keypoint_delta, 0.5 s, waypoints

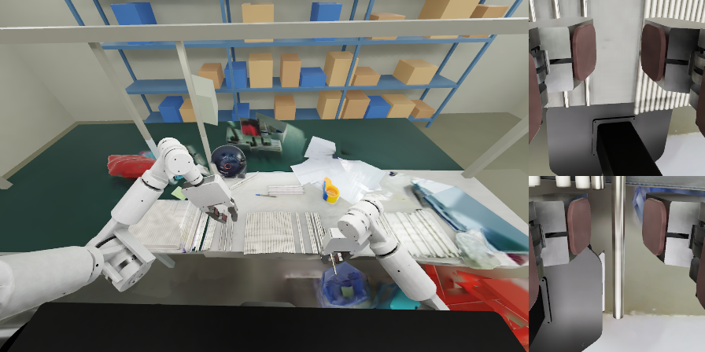R 305 897 297, 0 100 0, 100 0 -3, 46. L -174 767 444, 26 97 1, 97 -26 2, 42. Base. Camera 886, -1 73 69, 100 1 0

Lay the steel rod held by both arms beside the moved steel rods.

R500500500505500500496500500 L500500500506499500494502500 B500500500
